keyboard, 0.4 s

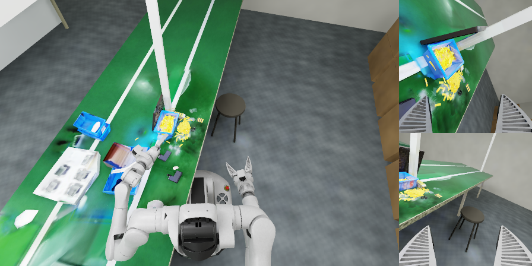R 227 1144 544, -7 34 94, 94 -29 17, 118. L -229 1130 670, 32 42 85, 47 -85 25, 119. Camera 1334, 0 84 55, 100 0 0

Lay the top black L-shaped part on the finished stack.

L> d6 f15 w23 k4 e12 j9
